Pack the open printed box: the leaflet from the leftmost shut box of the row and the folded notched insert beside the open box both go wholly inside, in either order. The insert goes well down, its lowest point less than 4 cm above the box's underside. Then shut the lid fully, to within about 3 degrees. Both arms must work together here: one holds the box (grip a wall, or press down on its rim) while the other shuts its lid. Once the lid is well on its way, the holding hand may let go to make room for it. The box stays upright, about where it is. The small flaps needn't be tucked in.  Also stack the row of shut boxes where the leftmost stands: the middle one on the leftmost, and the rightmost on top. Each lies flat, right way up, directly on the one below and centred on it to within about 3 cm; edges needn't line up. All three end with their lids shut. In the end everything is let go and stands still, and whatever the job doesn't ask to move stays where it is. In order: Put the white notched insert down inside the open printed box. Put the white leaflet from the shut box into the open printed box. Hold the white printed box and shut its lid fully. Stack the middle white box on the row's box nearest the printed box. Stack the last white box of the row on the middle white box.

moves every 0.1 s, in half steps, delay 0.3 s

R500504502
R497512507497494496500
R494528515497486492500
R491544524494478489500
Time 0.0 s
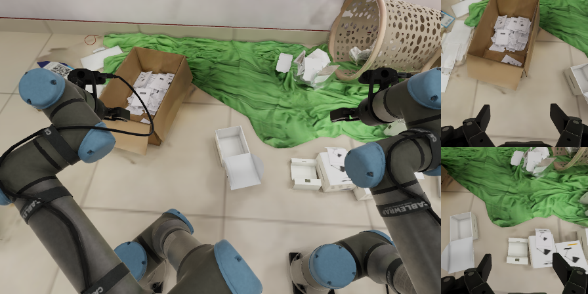C558 R596653373498588547600502502088 L418657375502588547600498500088

R490560530492472485500
R491572534487468484500
R489586536487462482500
R489596536485456480500
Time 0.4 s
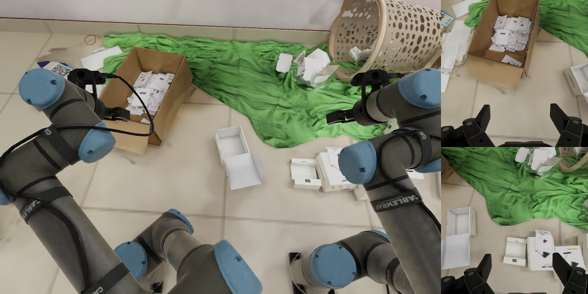C558 R595659375498589545599497511088 L418657375502588547600498500088

R489606532485452480500
R492614529483450480500
R493620523483448480500
R495624519481444481500
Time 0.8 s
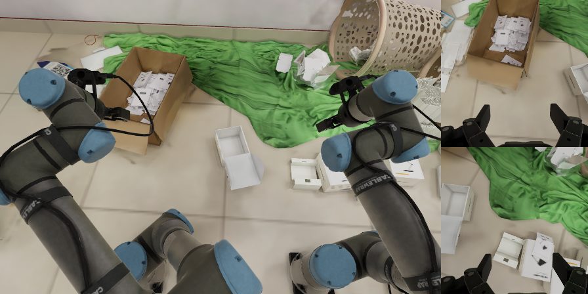C558 R593675382498593537593487536088 L418657375502588547600498500088

R498624510481442483500
R499626504482442487500
R501622496482444489500
R503618491480446491500
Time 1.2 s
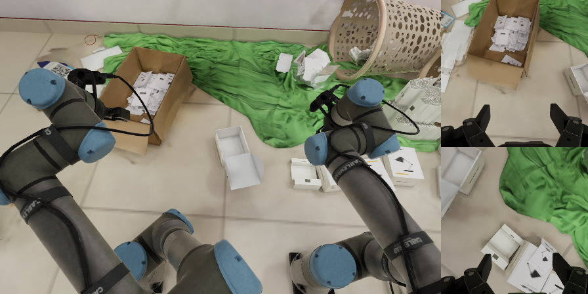C558 R592696386500597526573483566088 L418657375502588547600498500088

R506612485480448491500
R505604481483452494500
R507594477485456496500
R507582477486460498500
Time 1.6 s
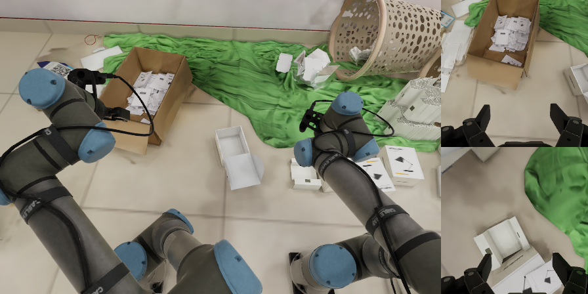C558 R592718385500599514544488589088 L418657375502588547600498500088

R507570477488466498500
R505556481490472500500
R504542485494480499500
R503526491496486499500
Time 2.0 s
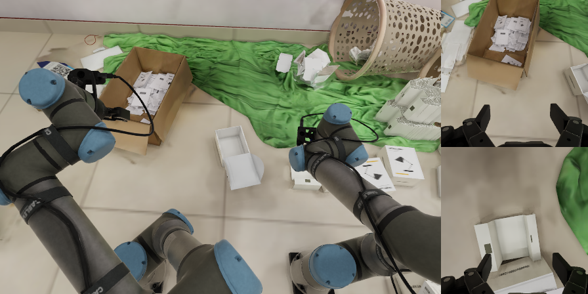C558 R593735381500600504517496598088 L418657375502588547600498500088

R501512496
hold
hold
hold
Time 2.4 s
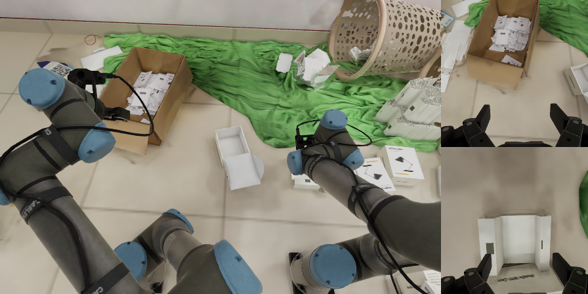C558 R594742379500600500505500600088 L418657375502588547600498500088

hold
R500508498500500500460
R500516498500500500460
R500522498500500500460
R500520498500502500471
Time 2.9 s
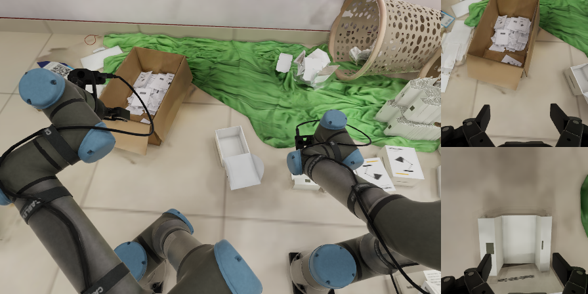C558 R594742379500600500505500600087 L418657375502588547600498500088

R500520498500502500486
R500520498500500500495
R500526500
R500530500
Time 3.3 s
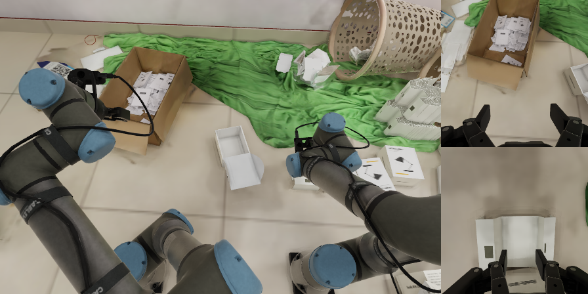C558 R594745378500600500505500600045 L418657375502588547600498500088

R500534500
R500532498
R500528500
R500520500
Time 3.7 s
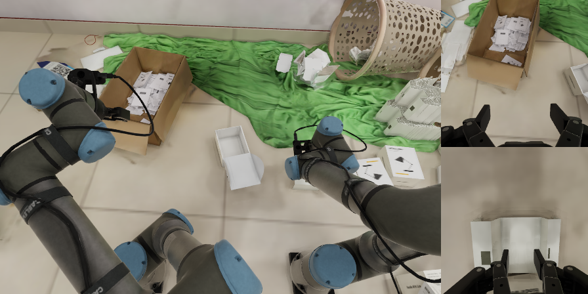C558 R594751378500600500505500600040 L418657375502588547600498500088

R500514500
R502512500
R500512500
R500508500500502500540
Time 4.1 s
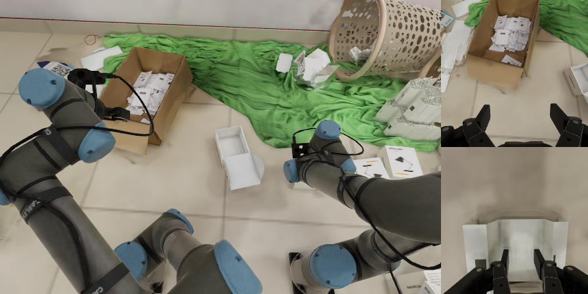C558 R594755378500600500505500600040 L418657375502588547600498500088

R500502500500502500540
R500500500500500500540
R500500500500500500535
R500500500500500500534
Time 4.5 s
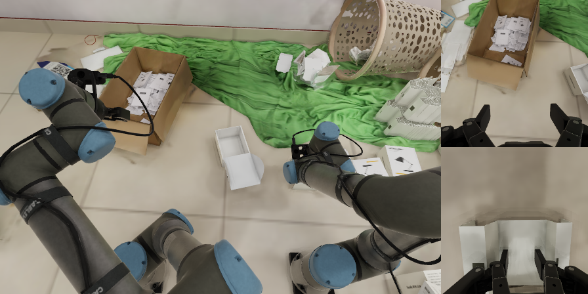C558 R594757378500600500505500600048 L418657375502588547600498500088

R500500500500500500534
R500500500500500500534
R500500500500500500534
R500500500500500500534
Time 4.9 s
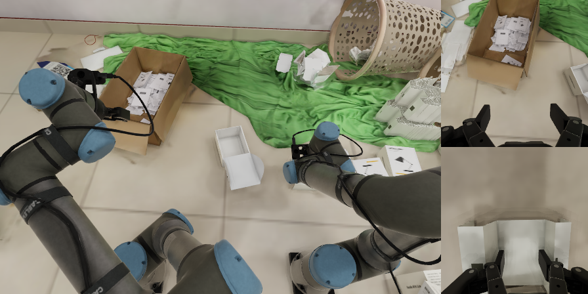C558 R594757378500600500505500600054 L418657375502588547600498500088

R500500500500500500534
R500492500500500500534
R500484500500500500534
R494482501500500500534
R486486504500500500534
R482490503500500500534
R482490503500500502534
R484492502500500502534
R486492502500500500534
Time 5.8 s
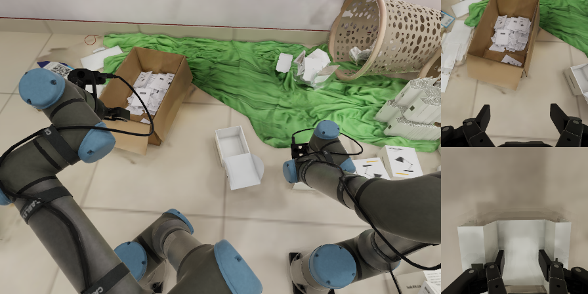C558 R593755378501600499505501600054 L418657375502588547600498500088

R486482502502500500534
R488472504502502500534
R488466504502502500534
R490472503500500500534
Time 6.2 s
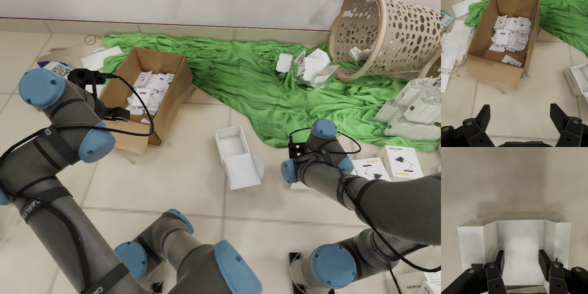C558 R590754378500600499505501600054 L418657375502588547600498500088

R494482503500500500534
R496492503500500502534
R498496502500500502534
R498498502500500500534
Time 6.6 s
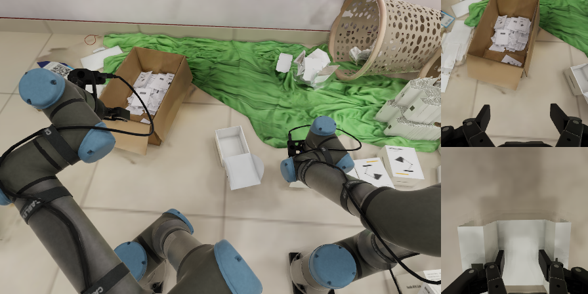C558 R588749378501600499505500600054 L418657375502588547600498500088

R500498502500500500534
R500498502502500500534
R500498502502500500534
R500498500500500500534
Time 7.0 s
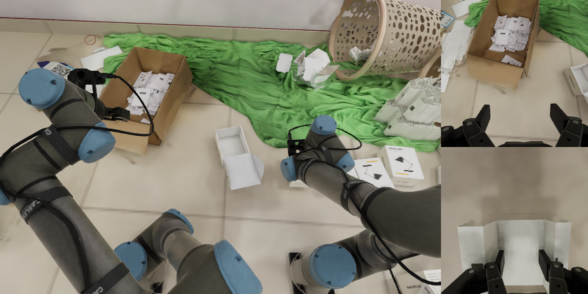C558 R588749378500600499505501600054 L418657375502588547600498500088

R500498500500502500534
R500498500500500500534
R500498502500500500534
R500498502500500500534
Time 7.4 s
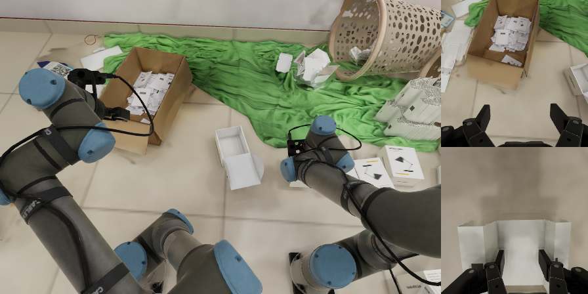C558 R588749378500600500505500600054 L418657375502588547600498500088

R500498502500500502534
R500500502500502502534
R500500500500500500534
R500500500500500500534
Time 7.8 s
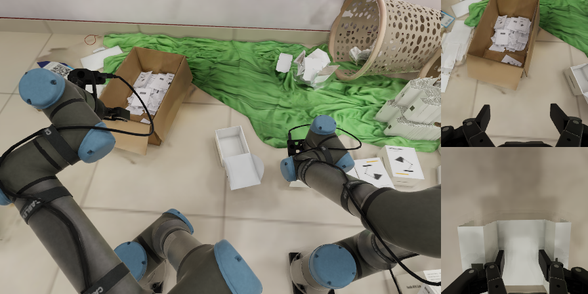C558 R588749378500600499505500600054 L418657375502588547600498500088

R500498500500500500534
R500498500500500500534
R500498500500502500534
R500498502500500500534
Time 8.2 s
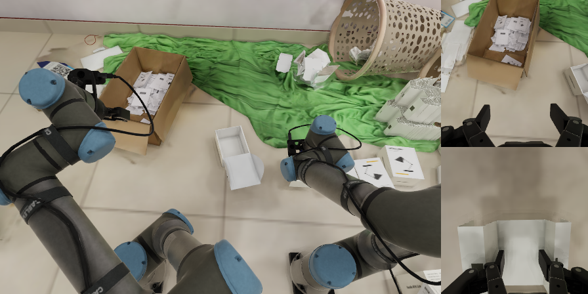C558 R588749378500600499505501600054 L418657375502588547600498500088

R500498502500500500534
R500498502502500500534
R500498502502502500534
R500498500500500500534
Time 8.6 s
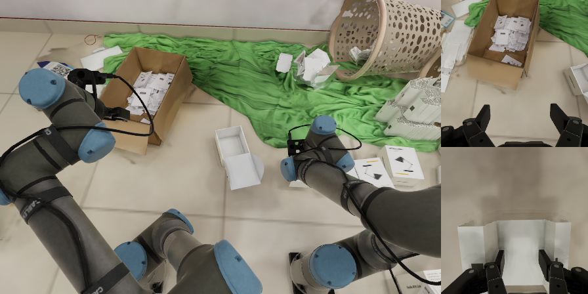C558 R588749378500600499505501600054 L418657375502588547600498500088

R500498500500500500534
R498498502500500500534
R498498502500502502534
R500498500500500500534
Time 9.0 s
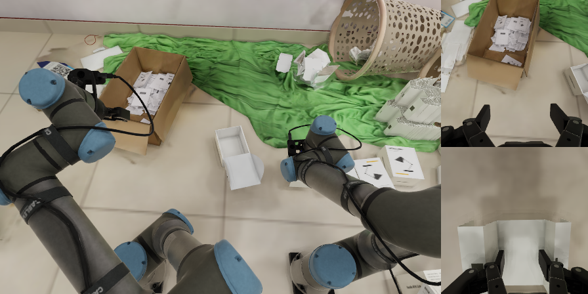C558 R588749378501600499505500600054 L418657375502588547600498500088

R500498500500500500534
R500498502500500500534
R500498502500500500534
R500498502500500500534
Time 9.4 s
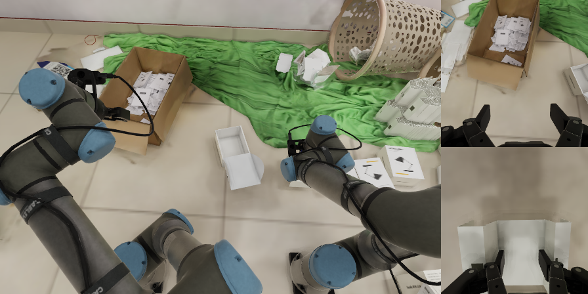C558 R588749378500600499505501600054 L418657375502588547600498500088

R500500502500500500534
R498500500500500502534
R498498502500500502534
R500498502502500500534
R502498502500500500534
R492492513500500500534
R467476547500496500534
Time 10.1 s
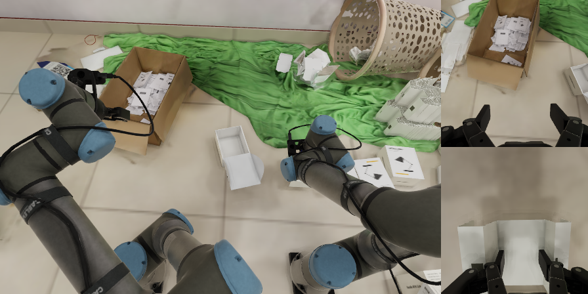C558 R588749378500600499505501600054 L418657375502588547600498500088

R433454593502492500534
R400434628502488500534
R379422640500488500534
R369420635500488500534
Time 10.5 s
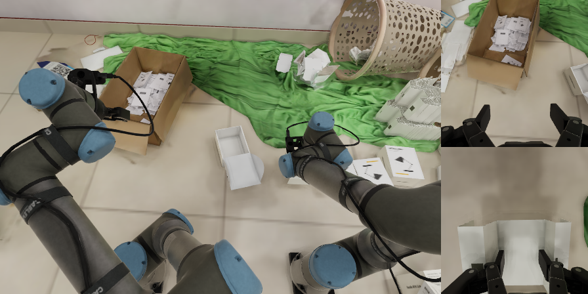C558 R585746383500600500503500600054 L418657375502588547600498500088

R372424618500488500534
R392438591500490500534
R428460557500494500534
R467482525500498500534
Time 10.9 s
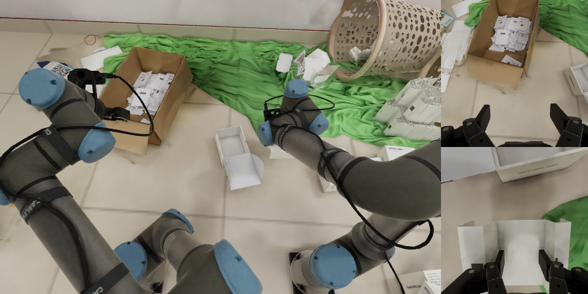C558 R563733407500600500495500600054 L418657375502588547600498500088

R491494507500500500534
R500498500500500500534
R500498502500500500534
R500500500500500500534
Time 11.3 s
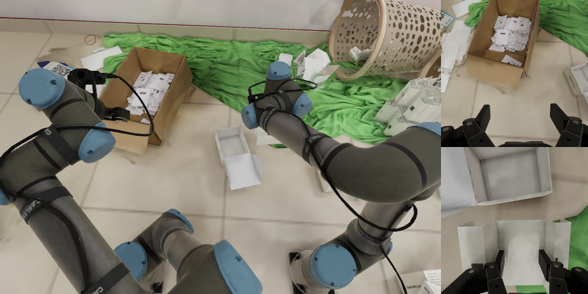C558 R551726417500600500492500600054 L418657375502588547600498500088

R500498500500500500534
R500498500500500500534
R453508499500494500534
R351526488500484500534
R258546468500476500534
R275542457500478500534
R380524471500488500534
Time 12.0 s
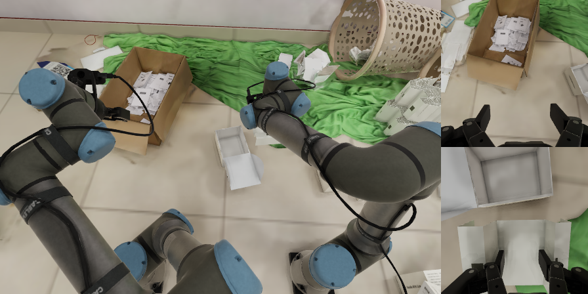C558 R546727417501600500489500599054 L418657375502588547600498500088

R468504491500496502534
R498498502500500502534
R500498502500500500534
R500498502500500500534
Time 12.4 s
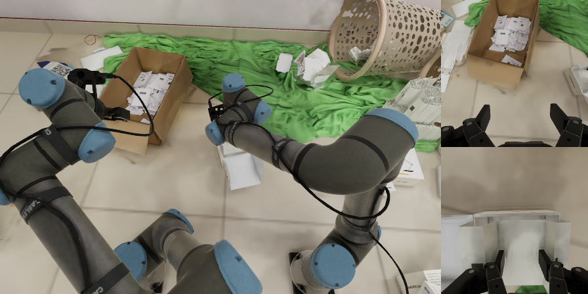C558 R514733411501600500478500598054 L418657375502588547600498500088

R500498502500500500534
R500498500500500500534
R500500500500500500534
R500500500500500500534
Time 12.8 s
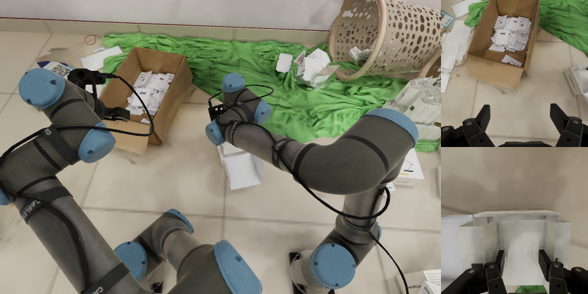C558 R514733411501600500478500597054 L418657375502588547600498500088

R500498500500500500534
R500500500500500500534
R500500500500500500534
R500498502500500500534
R500500500500500500534
R500500500500500500534
R500500500500502500534
R500500500500502500534
R500506500500500500534
R500512502500500500534
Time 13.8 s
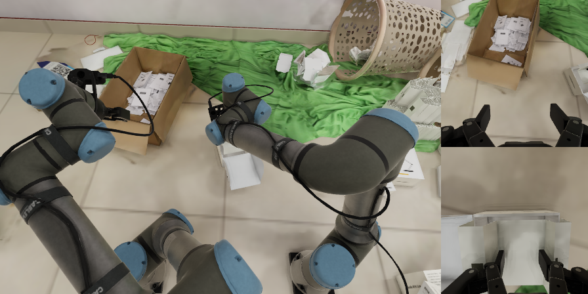C558 R514733411501600500478500597054 L418657375502588547600498500088

R500516500500500500534
R500516500500500500534
R502514500500500500534
R500514500500500500534
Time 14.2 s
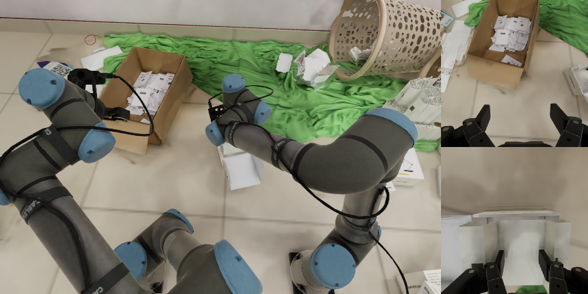C558 R514735411501600500478500598054 L418657375502588547600498500088

R500512500500500500534
R500512500500500500534
R500512500500500500534
R500514500500500500534
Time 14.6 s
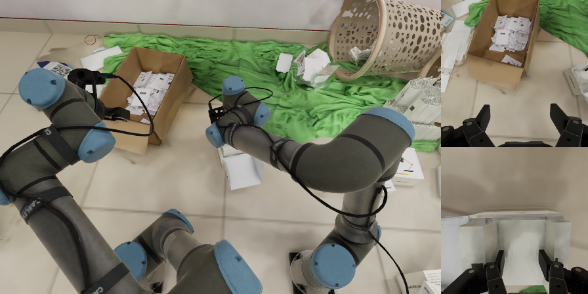C558 R514737411500600500478500598054 L418657375502588547600498500088

R500520500500500500534
R500528500500500500534
R502534500500500500534
R502534500500500500534
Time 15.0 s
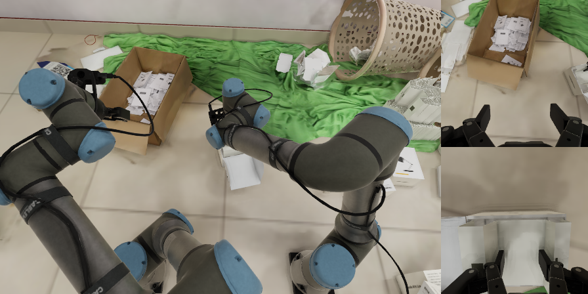C558 R514739411500600500478500598054 L418657375502588547600498500088

R500532500500500500534
R500532500500500500534
R500534500500500500534
R500534500500500500534
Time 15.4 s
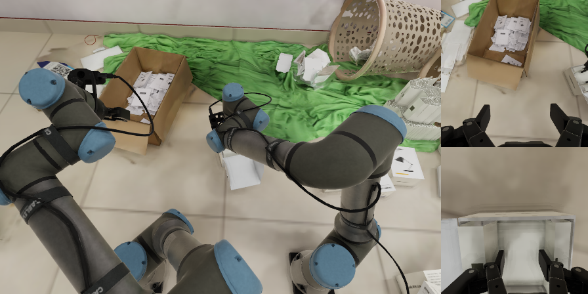C558 R514744411500600500478500597054 L418657375502588547600498500088

R500534500500500500534
R500532500500500500534
R502524500500500500534
R500514500500500500534
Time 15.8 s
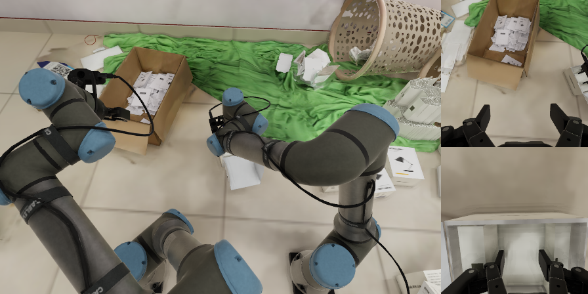C558 R514751411500600500478500597054 L418657375502588547600498500088

R500508500500500500534
R500510500500502500534
R500510500500502500534
R500510500500500500534
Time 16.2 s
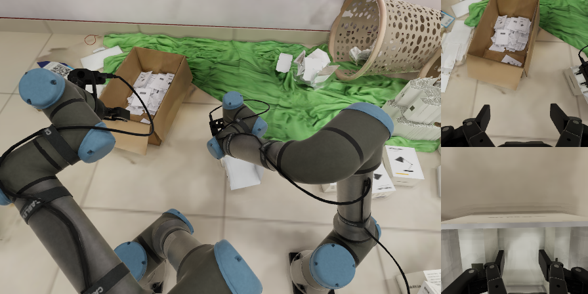C558 R514755411500600500478500597054 L418657375502588547600498500088

R500506500500500500496
hold
hold
hold
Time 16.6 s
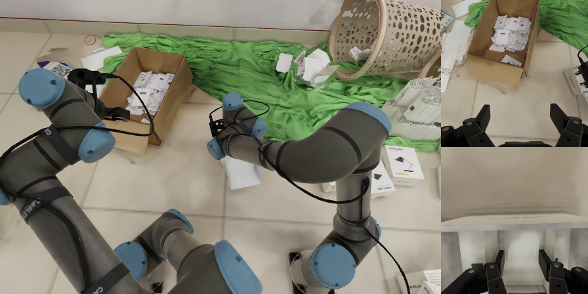C558 R514756411500600500478500598054 L418657375502588547600498500088

hold
hold
hold
hold
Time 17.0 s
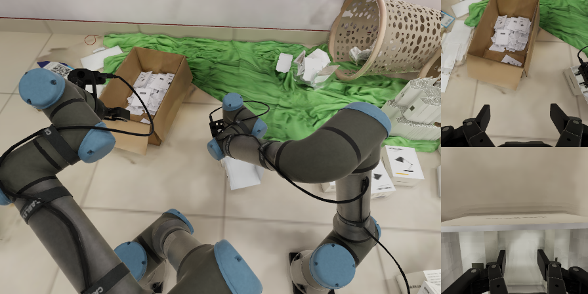C558 R514757411500600500478500598050 L418657375502588547600498500088

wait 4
R500492500
R500486500
R500474500
R498464502
R498460502
R498462502
R498462502
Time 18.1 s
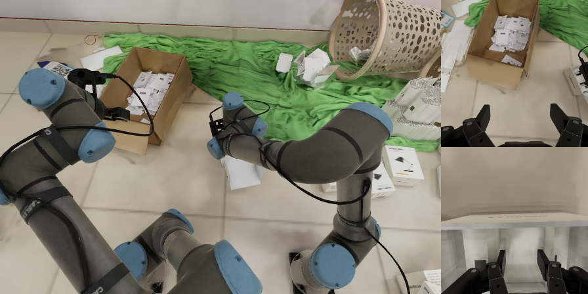C558 R514755411500600500478500598050 L418657375502588547600498500088

R498462502
R498460502
R498474502
R498472502500500500538
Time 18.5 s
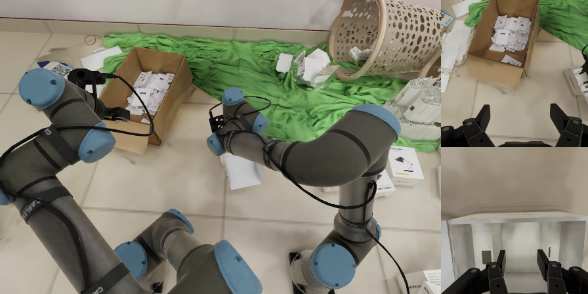C558 R514749411500600500478500598050 L418657375502588547600498500088

R498470502500500500538
R498462502500500500536
R498462502500500502524
R498462502500500502511
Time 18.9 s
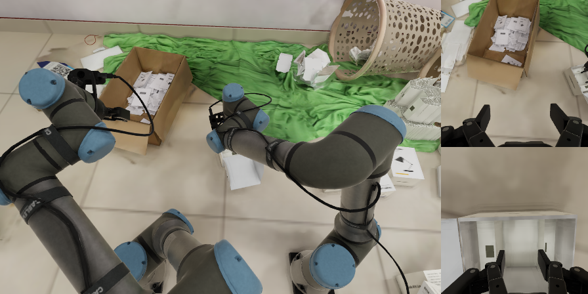C558 R514744411501600500478500598058 L418657375502588547600498500088

R498460502
R500470502
R500482502
R500492502
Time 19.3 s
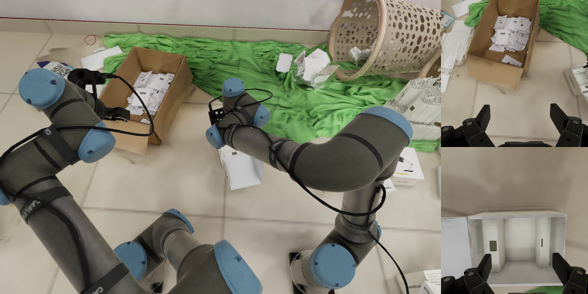C558 R514738411500600499478501598088 L418657375502588547600498500088

R500494502
R500494502
R500496502
hold
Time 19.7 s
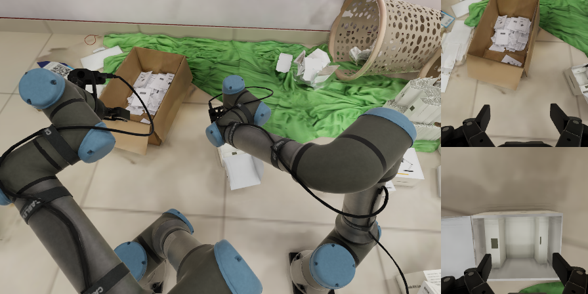C558 R514736411500600499478501598088 L418657375502588547600498500088

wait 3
R511498504500504500500
R541498514500518500500
R585498526500538500500
R631500535500558500500
